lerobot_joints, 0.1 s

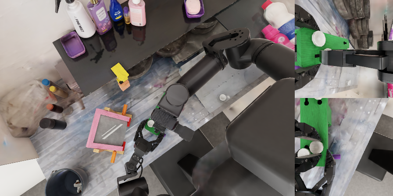R joints -61 -13 102 -102 41 -19 80, 202 69 95, 0 0 -100, -42 91 0, 36. L joints 31 22 -7 -89 -2 -27 -46, 216 84 57, 40 -84 -36, -90 -43 0, 84. Camera 188 155 950, 18 -12 -98, -56 -83 0
{"right_j1.pos": -61.4, "right_j2.pos": -12.6, "right_j3.pos": 102.4, "right_j4.pos": -102.0, "right_j5.pos": 40.5, "right_j6.pos": -18.7, "right_j7.pos": 79.8, "right_grip.pos": 35, "left_j1.pos": 30.9, "left_j2.pos": 22.3, "left_j3.pos": -6.9, "left_j4.pos": -88.5, "left_j5.pos": -1.5, "left_j6.pos": -27.2, "left_j7.pos": -46.3, "left_grip.pos": 82}

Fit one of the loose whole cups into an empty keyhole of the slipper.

{"right_j1.pos": -61.2, "right_j2.pos": -12.5, "right_j3.pos": 102.5, "right_j4.pos": -101.5, "right_j5.pos": 40.8, "right_j6.pos": -18.8, "right_j7.pos": 79.5, "right_grip.pos": 0, "left_j1.pos": 30.9, "left_j2.pos": 22.3, "left_j3.pos": -6.9, "left_j4.pos": -88.5, "left_j5.pos": -1.5, "left_j6.pos": -27.2, "left_j7.pos": -46.3, "left_grip.pos": 42}
